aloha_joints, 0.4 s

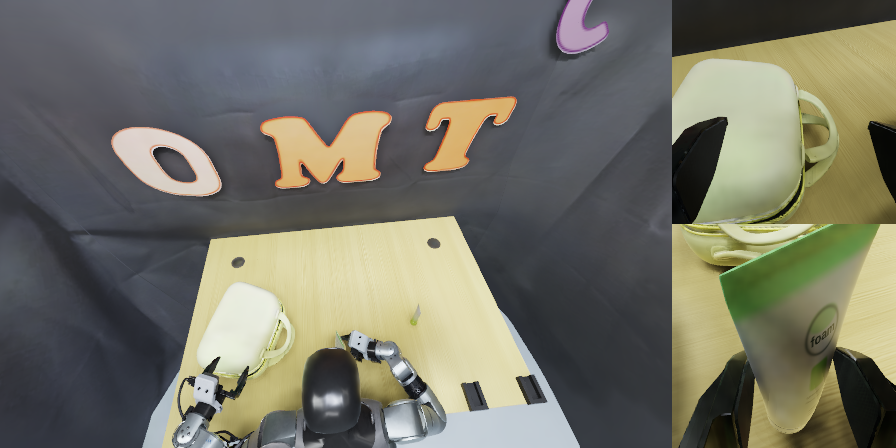R joints -19 -31 13 -35 15 40 49, 232 -11 117, 30 87 -40, 95 -32 -1, 41. L joints 7 45 99 -47 -35 84 -82, 155 285 270, 91 -32 -27, -34 -94 -2, 82. Camera -62 -11 1094, 64 -1 -77, -6 -100 -3
[0.125, 0.790, 1.723, -0.814, -0.604, 1.473, -1.433, 1.00, -0.333, -0.536, 0.234, -0.606, 0.264, 0.690, 0.853, 0.50]

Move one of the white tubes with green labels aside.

[0.125, 0.790, 1.723, -0.814, -0.604, 1.473, -1.433, 1.00, -0.277, -0.591, -0.008, -0.387, 0.307, 0.555, 0.904, 0.00]
